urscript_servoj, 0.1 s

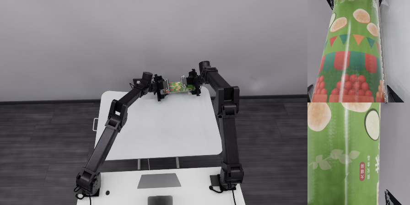R joints 1 151 125 -40 -22 -94, 585 -229 32, 32 38 -87, 92 8 38, 77. L joints -25 167 140 -10 34 57, 576 -80 30, 32 -78 -54, -90 -7 -43, 77. Camera -83 7 976, 51 0 -86, -4 -100 -2
servoj([0.0232, 2.6294, 2.1892, -0.7045, -0.3780, -1.6369]) # right
rq_move(33) # right
servoj([-0.4333, 2.9169, 2.4416, -0.1824, 0.5930, 1.0000]) # left
rq_move(33) # left

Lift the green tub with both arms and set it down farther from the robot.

rq_move(0) # right
servoj([-0.4331, 2.9174, 2.4413, -0.1805, 0.5944, 1.0012]) # left
rq_move(0) # left
